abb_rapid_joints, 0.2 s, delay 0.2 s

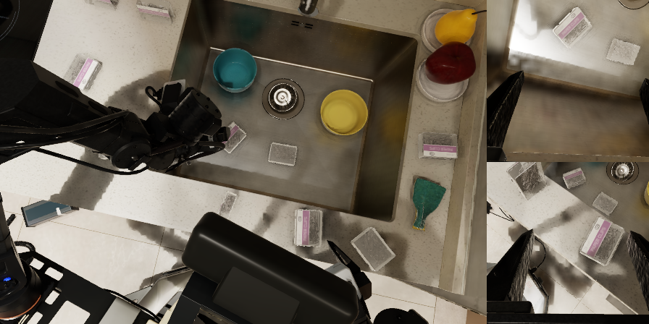R joints 59 77 -18 -41 -16 -17, 229 -84 351, 47 63 -62, 79 -61 -2, 76. L joints -32 100 -47 -12 23 -54, 349 178 223, 41 -5 -91, 49 -83 27, 95. Camera 241 33 903, 14 7 -99, 45 -89 0
T_ROB_R: MoveAbsJ [58.6,77.0,-18.4,-40.6,-16.5,-17.3], vmax, fine, tool0;
T_ROB_R: g_MoveTo 76.0;
T_ROB_L: MoveAbsJ [-32.4,99.6,-47.5,-12.1,23.3,-53.7], vmax, fine, tool0;
T_ROB_L: g_MoveTo 94.6;

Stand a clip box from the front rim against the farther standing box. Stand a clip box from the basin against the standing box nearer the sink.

T_ROB_R: MoveAbsJ [59.4,87.7,-31.8,-33.4,-11.5,-22.9], vmax, fine, tool0;
T_ROB_R: g_MoveTo 75.5;
T_ROB_L: MoveAbsJ [-27.0,114.6,-65.7,-1.2,16.3,-59.8], vmax, fine, tool0;
